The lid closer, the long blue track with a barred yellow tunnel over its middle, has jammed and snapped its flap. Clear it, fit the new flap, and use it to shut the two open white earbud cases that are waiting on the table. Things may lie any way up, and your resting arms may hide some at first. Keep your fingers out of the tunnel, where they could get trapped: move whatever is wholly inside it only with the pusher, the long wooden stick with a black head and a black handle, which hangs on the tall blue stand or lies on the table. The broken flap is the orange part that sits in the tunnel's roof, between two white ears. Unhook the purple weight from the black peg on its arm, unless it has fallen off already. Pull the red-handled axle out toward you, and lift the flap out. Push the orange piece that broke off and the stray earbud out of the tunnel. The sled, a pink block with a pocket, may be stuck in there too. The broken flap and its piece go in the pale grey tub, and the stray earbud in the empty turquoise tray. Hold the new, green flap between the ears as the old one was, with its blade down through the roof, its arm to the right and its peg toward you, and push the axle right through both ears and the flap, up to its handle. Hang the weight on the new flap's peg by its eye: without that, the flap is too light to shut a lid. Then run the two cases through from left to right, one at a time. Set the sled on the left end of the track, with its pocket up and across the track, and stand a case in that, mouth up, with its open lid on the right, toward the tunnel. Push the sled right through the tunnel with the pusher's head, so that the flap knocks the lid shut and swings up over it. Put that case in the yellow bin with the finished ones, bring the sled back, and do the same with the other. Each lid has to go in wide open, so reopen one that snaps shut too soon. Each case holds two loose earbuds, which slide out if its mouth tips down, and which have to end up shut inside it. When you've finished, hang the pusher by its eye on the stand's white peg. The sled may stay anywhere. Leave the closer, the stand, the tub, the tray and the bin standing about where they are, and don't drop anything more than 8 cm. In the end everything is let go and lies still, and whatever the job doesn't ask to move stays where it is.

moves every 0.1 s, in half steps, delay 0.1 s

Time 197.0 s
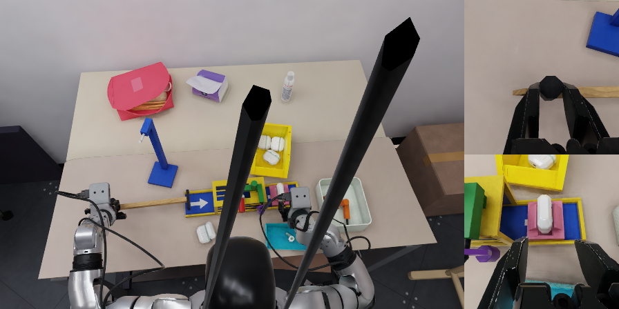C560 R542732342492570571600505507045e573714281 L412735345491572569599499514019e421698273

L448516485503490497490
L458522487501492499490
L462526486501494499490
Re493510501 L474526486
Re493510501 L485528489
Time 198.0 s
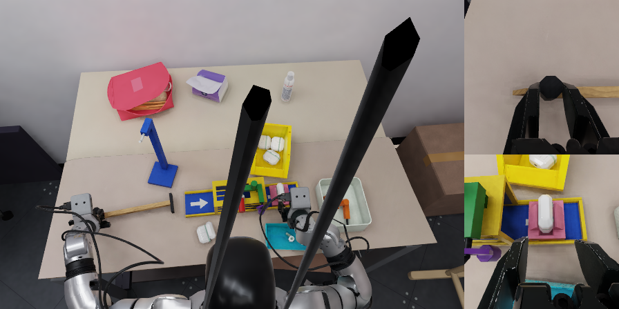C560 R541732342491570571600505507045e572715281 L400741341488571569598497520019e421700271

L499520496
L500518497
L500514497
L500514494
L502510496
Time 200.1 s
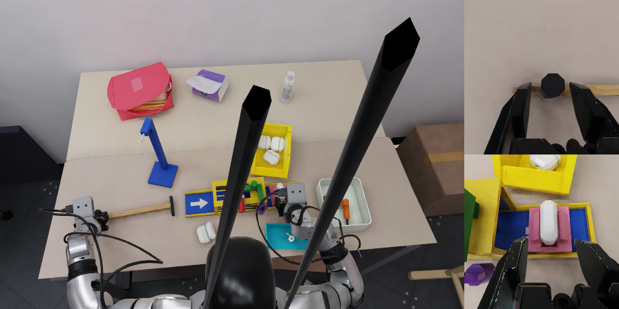C560 R540737348491570571600506507045e569718285 L400745340488572568598498520037e422701270

R498528524 L512438486497504500500
R496526522 L520440489493510501500
R498518515 L532462490484520504500
R498510510 L539482489479528506500
R498502504503498500486 L543498488471532507506
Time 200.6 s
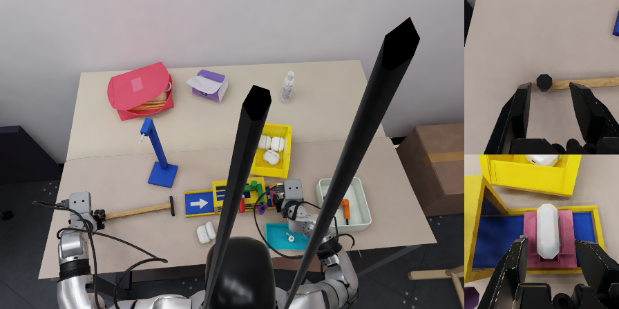C560 R540743352492571570600505507045e567719287 L403734338491575565599501513037e420693269

R496500501503498500486 L543504485470534509506
R496498501503498500470 L539508480467534511506
R497498500501498499477 L538512476467532511500
R499502499500498497486 L538512476467532514505
R500502497499500499490 L536516475467532514500
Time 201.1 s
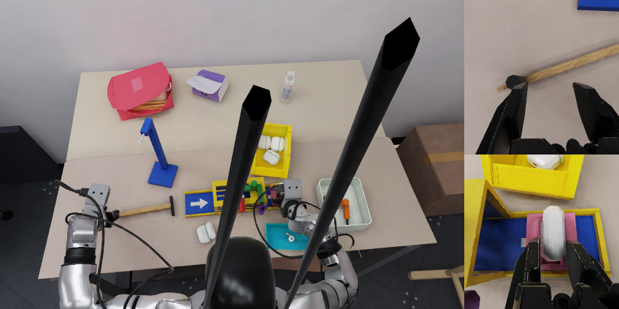C560 R539742353491569571600506507020e567719287 L414732336502586552599506485045e421687273

R502490496499500499490 L536514475468532516505
R505476493500500500490 L535514473468532516500
R512458492 L541516473470532514505
R517442492 L543518476470534514500
R504440519503496506490 L545518478473532514506
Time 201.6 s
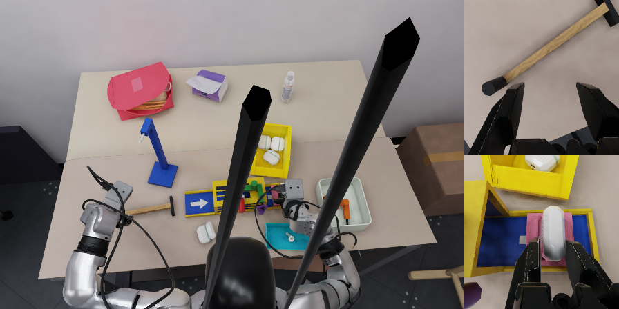C560 R541739352493570571600503507020e567717288 L424733332505594533590510458052e422685278

R483440546504494507490 L543518479474530516505
R478460547501496507490 L529516481478522512500
R481476547500498506490 L529514484483520511500
R481478556503496506490 L532514484483520511500
R480470570505496506490 L540512487483522511500
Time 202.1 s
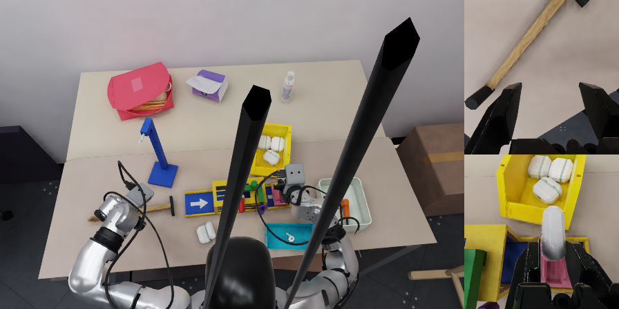C560 R538729360488568573599506511020e566712296 L432734329503598518579509439057e424685284

R488480576510502502490 L540514487484522512508
R493488580513504502490 L542516486484524512508
R495490580514506501490 L543516485484524512505
R497500582521510497490 L552516485484526515506
R492512583526512493490 L560520483484526518505
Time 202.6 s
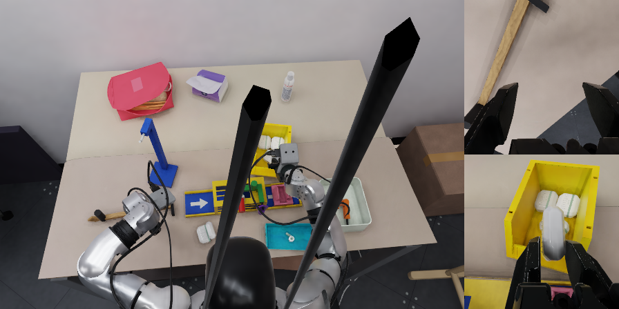C560 R535726376487562577599508511020e559708305 L442736326498600507565507424066e427685291

R494512568523512492490 L549518485487520515500
R496508552520510492490 L549520485487520515505
R496508539516508494490 L559522484485520516505
R489508532514504495490 L565526476480520513500
R493504528512504495490 L557530467478514515500
